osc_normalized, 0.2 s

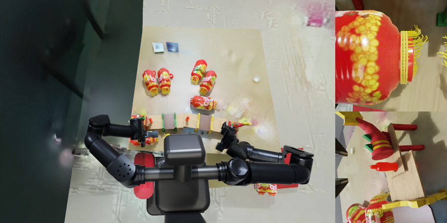R 289 -374 232, 62 -36 -70, 50 87 1, 34. L 246 250 37, 0 1 -100, -100 -5 0, 104. Camera 32 51 1326, 32 0 -95, -3 -100 -1

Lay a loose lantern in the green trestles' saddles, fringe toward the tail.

[0.000, 0.000, 0.000, 0.000, 0.000, 0.000, 0.35, 0.000, 0.007, 0.002, 0.004, 0.004, 0.003, -0.20]
